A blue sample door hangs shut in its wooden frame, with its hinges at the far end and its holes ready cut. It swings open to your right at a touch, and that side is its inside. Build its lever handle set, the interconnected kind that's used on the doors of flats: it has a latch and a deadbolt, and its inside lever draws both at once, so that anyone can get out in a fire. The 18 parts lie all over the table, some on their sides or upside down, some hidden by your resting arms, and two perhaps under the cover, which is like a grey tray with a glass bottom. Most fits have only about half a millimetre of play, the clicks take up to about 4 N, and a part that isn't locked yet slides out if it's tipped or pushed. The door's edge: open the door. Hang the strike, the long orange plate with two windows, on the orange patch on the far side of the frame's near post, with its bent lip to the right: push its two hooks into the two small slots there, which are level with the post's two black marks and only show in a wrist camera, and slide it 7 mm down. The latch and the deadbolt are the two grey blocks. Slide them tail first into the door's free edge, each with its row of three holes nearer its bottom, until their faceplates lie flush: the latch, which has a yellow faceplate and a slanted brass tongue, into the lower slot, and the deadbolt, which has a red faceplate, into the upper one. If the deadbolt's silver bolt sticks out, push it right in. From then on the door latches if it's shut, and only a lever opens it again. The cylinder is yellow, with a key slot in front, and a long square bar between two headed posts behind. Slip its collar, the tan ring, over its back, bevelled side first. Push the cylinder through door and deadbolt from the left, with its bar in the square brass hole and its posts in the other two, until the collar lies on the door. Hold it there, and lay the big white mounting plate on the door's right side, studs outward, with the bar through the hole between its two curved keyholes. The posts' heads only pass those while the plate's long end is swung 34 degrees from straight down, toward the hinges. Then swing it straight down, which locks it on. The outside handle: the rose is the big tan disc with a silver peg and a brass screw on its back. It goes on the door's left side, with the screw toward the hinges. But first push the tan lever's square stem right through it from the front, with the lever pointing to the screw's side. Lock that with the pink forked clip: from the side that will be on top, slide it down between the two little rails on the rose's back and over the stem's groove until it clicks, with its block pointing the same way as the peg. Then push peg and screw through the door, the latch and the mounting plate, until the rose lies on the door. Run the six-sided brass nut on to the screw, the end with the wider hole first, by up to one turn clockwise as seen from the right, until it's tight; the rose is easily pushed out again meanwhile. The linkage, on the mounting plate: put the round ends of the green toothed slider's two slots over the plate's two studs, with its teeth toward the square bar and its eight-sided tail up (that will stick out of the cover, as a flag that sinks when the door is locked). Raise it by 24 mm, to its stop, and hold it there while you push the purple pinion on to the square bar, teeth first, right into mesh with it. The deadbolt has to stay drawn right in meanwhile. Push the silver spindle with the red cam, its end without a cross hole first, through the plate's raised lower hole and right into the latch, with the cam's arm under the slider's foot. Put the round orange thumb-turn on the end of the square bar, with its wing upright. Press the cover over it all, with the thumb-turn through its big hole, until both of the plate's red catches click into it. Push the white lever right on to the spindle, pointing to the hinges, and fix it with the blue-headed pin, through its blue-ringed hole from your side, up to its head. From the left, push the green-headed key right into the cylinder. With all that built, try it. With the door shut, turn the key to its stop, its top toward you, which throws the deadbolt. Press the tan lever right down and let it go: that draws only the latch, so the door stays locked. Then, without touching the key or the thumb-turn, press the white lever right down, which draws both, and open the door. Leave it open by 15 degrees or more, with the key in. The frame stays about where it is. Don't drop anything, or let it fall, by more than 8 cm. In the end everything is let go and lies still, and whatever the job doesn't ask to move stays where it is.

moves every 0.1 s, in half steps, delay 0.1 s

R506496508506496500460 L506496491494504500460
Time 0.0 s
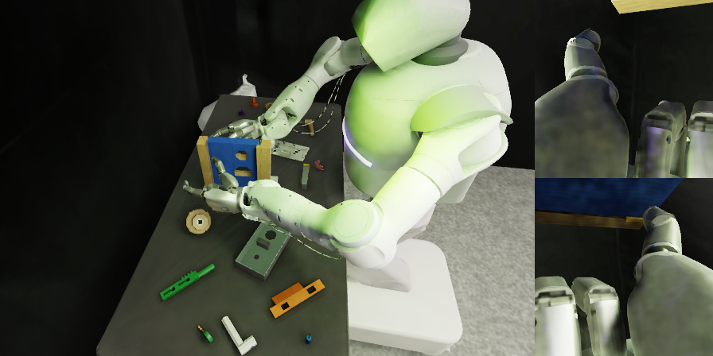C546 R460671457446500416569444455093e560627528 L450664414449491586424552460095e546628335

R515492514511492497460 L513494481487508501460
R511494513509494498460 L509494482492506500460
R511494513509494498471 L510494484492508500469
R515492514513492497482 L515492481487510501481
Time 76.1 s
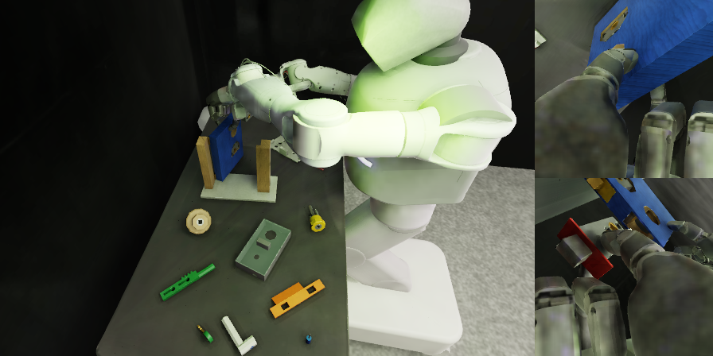C546 R484666502457566438582499442017e607654519 L463657461486598488409492542026e526598378

R492492490499494502490
R494494490500494500490e491492512
R494496490500494500490e491492512
R494496492499496502490
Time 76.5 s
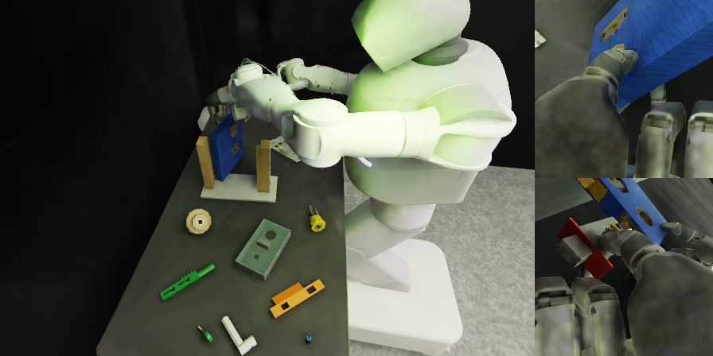C546 R483665500460566436584499446017e604653521 L463657461486598488409492542026e526598378

R494496492498496501490
R494496492500496500490
R496496493500496500490
R497496495
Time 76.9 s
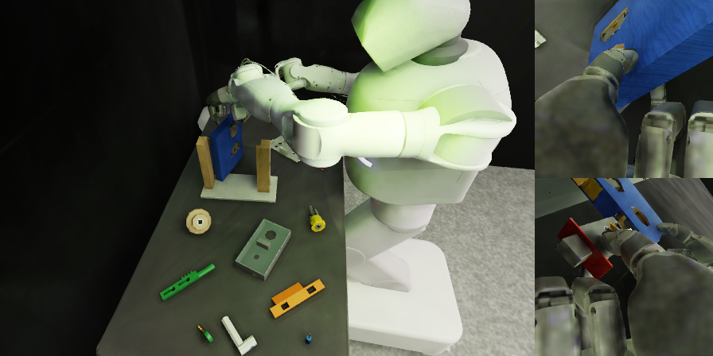C546 R481664498462565435586499449017e602653521 L463657461486598488409492542026e526598378

R498498493
R496498493
R496500493
R498500493
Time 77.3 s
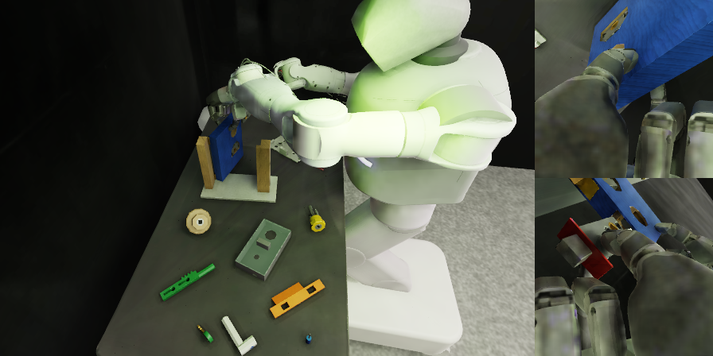C546 R481663497462565434586499449017e601653521 L463657461486598488409492542026e526598378

R498500493
R496500493
R496500493500498500490
R495500495
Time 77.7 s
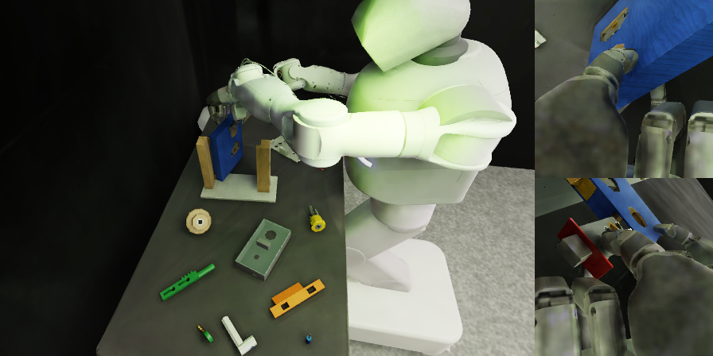C546 R480663496462565434586499450017e601653521 L463657461486598488409492542026e526598378

R497498495
hold
hold
hold
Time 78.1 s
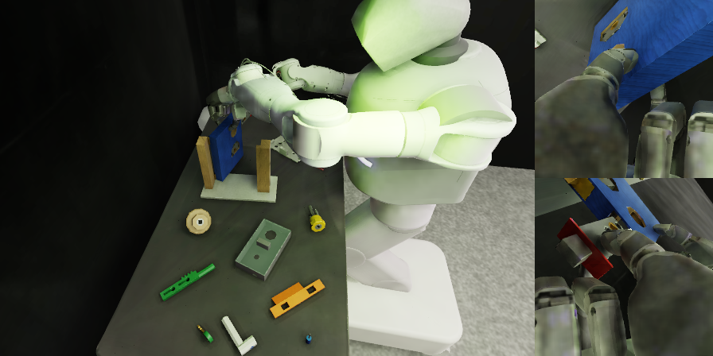C546 R480663495463565434587499450017e600653521 L463657461486598488409492542026e526598378

hold
R497500495499502502490
R494502490
R496502493
R496500493
R496500491
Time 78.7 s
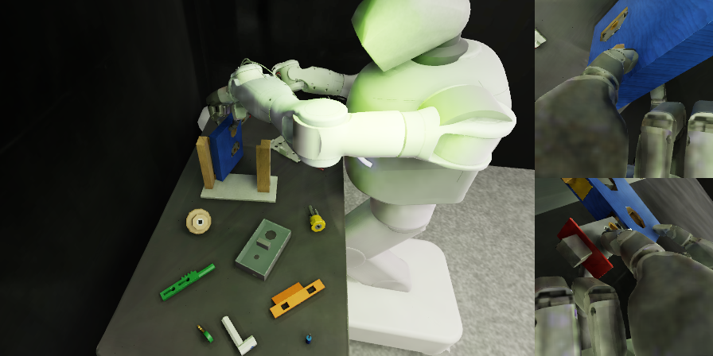C546 R479663493462565434586500450017e600654520 L463657461486598488409492542026e526598378

R497500495
R497498495
R496500493
R495500495
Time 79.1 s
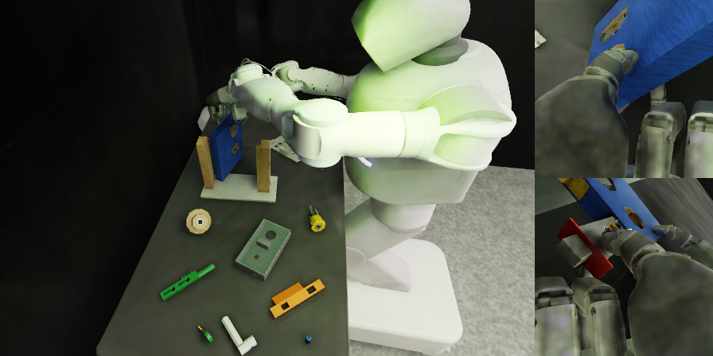C546 R478663492462565434586500450017e599654519 L463657461486598488409492542026e526598378

R497500495
R497500495
R498500493
R498502493
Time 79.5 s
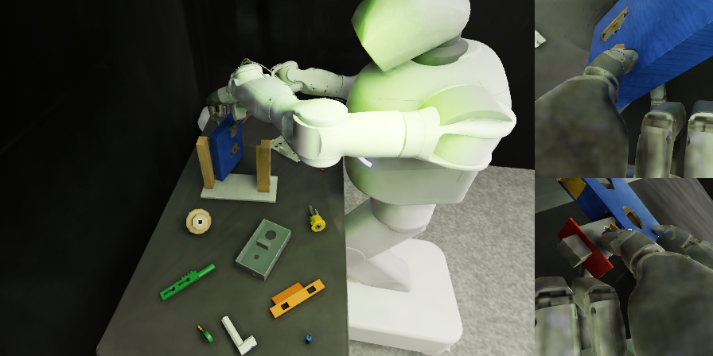C546 R478663491461565434586500449017e598655519 L463657461486598488409492542026e526598378

R498502493
R498502493
R496502493
R496500493
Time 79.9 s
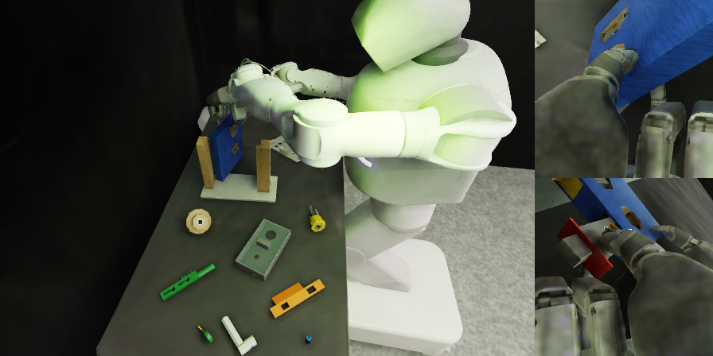C546 R477663489461565434586500449017e598655518 L463657461486598488409492542026e526598378

R497500495
R497502495
R499502496
hold
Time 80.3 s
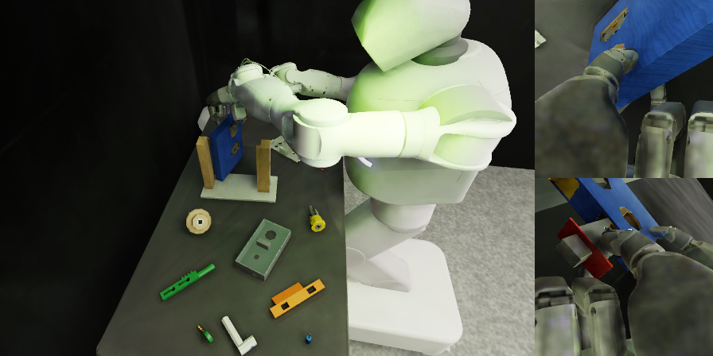C546 R476663488462565434586500450017e597655517 L463657461486598488409492542026e526598378

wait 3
R499502498
R497502495
R496500493498498499490
R496500493
R498500493
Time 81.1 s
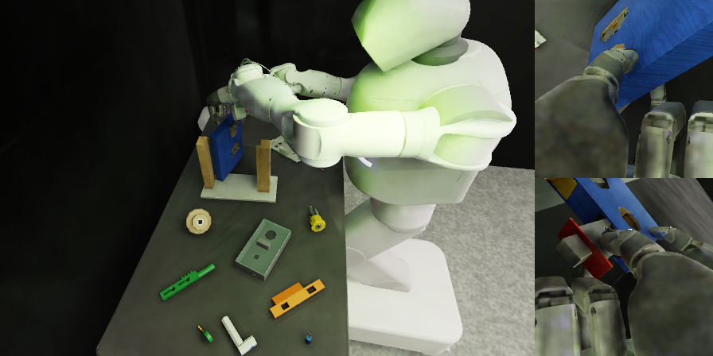C546 R476663487462564434587500450017e596655517 L463657461486598488409492542026e526598378

R498500493
R498500493
R498500493499498502490
R496500493
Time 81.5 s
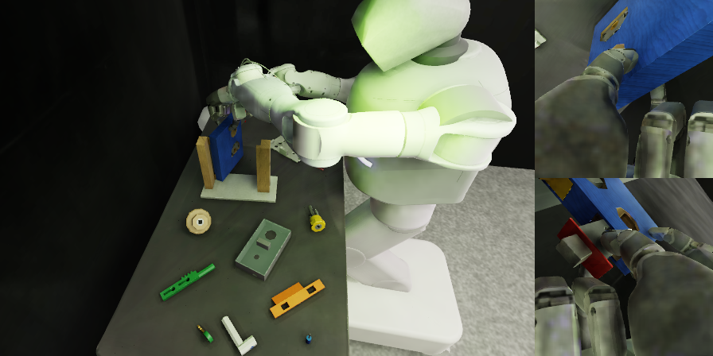C546 R475663486462564433587500450017e595656516 L463657461486598488409492542026e526598378

R496500493
R496500491
R498500491498498499490
R500500494
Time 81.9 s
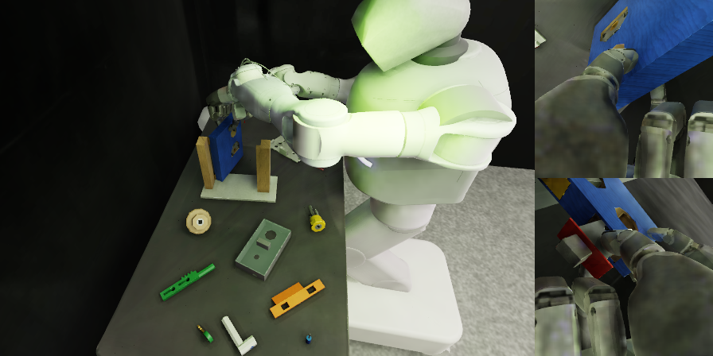C546 R474663485462564433587500451017e595656516 L463657461486598488409492542026e526598378

hold
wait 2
R501500498500498500520
R501500498500498500520
R501500498500500500515
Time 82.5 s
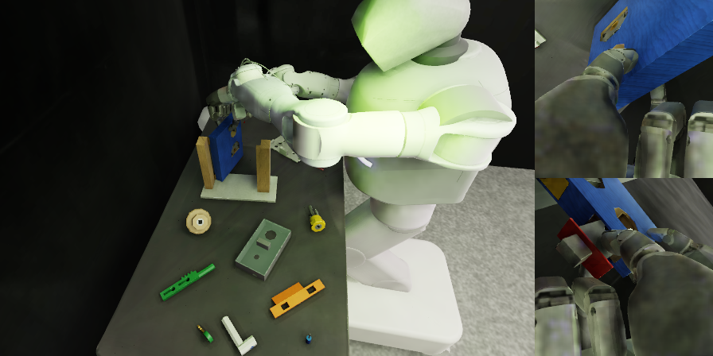C546 R474663484463564433587500451023e594656516 L463657461486598488409492542026e526598378

hold
hold
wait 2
R504492507
R508486517
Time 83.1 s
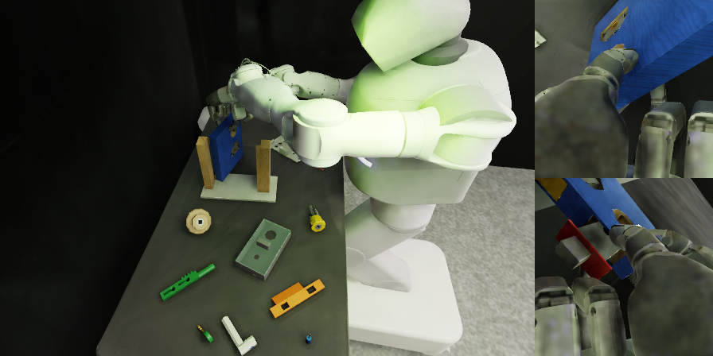C546 R474663484463564433587500451031e594656516 L463657461486598488409492542026e526598378

R509484519
R512484518
R512484518
R511482520
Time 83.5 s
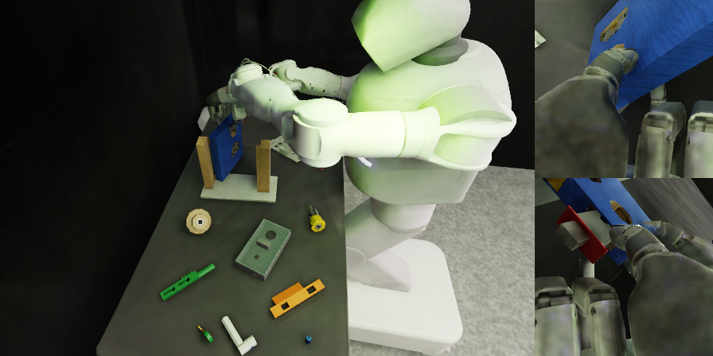C546 R476660487462564433587500451031e596655518 L463657461486598488409492542026e526598378

R511482520
R511484520
R511484520
R510484517
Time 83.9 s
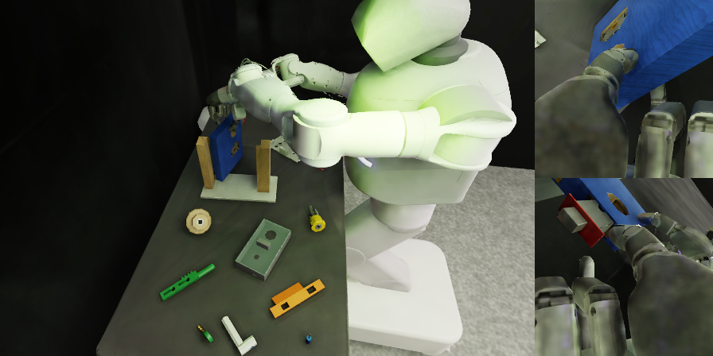C546 R479656492462564433587500451031e598654520 L463657461486598488409492542026e526598378

R506490510500500500467
R501498502500500500467
R500500500500500500492
hold
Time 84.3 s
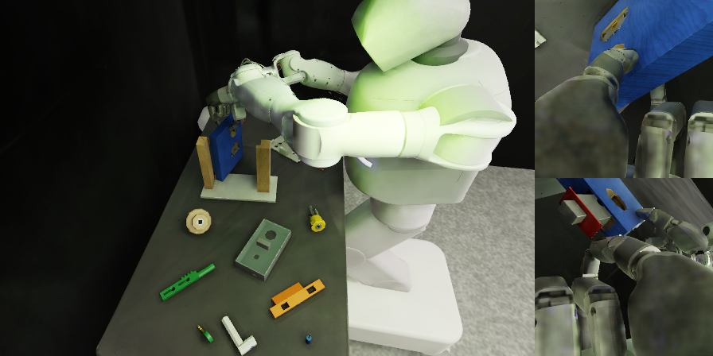C546 R480654493462564433587500451000e599653521 L463657461486598488409492542026e526598378

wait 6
R506492510
R510486517498500501500
R511484520
R508492510
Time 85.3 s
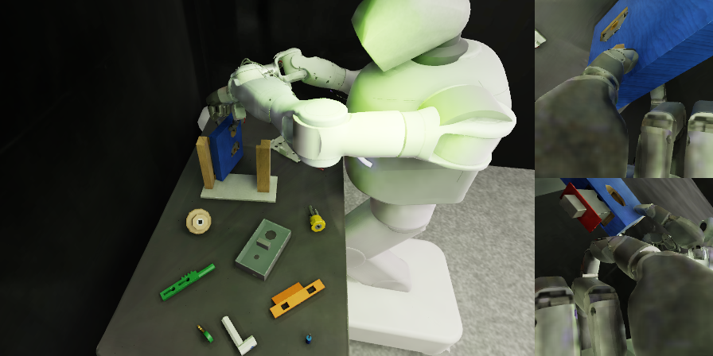C546 R481652496462563432587500451000e600653521 L463657461486598488409492542026e526598378

R501510504488502505500
R496524501478504513500
R498518499485504509500
R498516499488504507500
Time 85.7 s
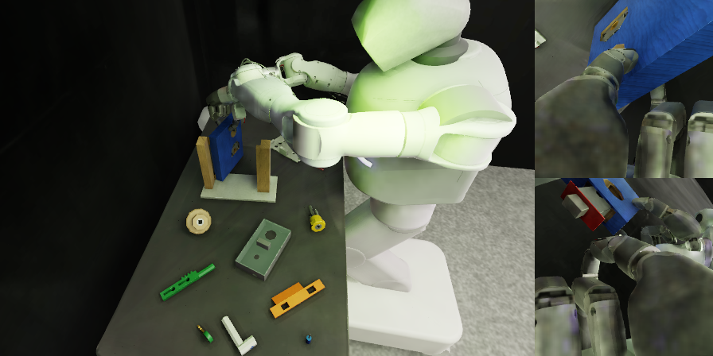C546 R481654497458555428587500450000e602654520 L463657461486598488409492542026e526598378

R496520499485504510500
R496524499482504512500
R498514499488504507500
R498514499490504506500
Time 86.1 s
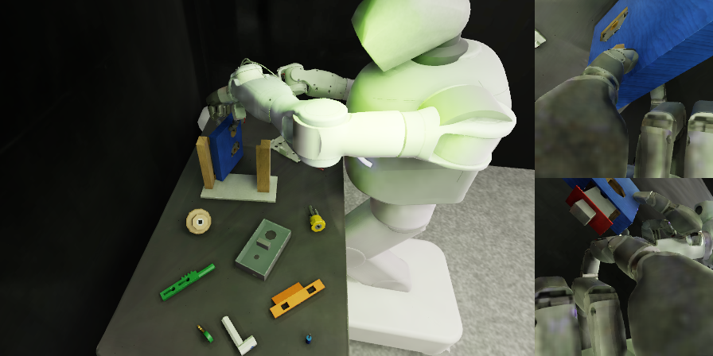C546 R480658497452544424585501447000e604657515 L463657461486598488409492542026e526598378

R498516499488504507500
R498516499488502507500
R498514499488502507500e502504494
R498510499490502508500
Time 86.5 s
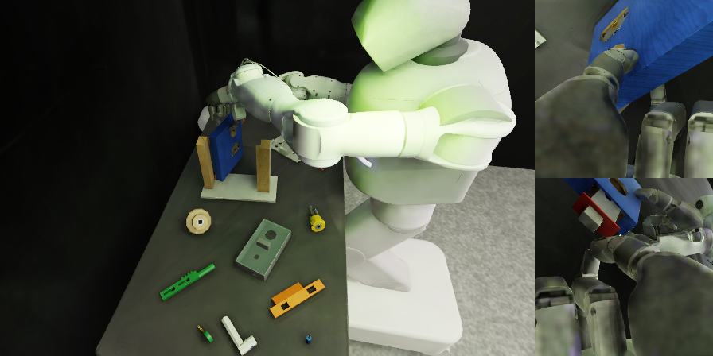C546 R480661497449535422584500445000e604658512 L463657461486598488409492542026e526598378

R501506498495502503500
R499506498495502503500
R498508499493502504500
R498508499493502504500
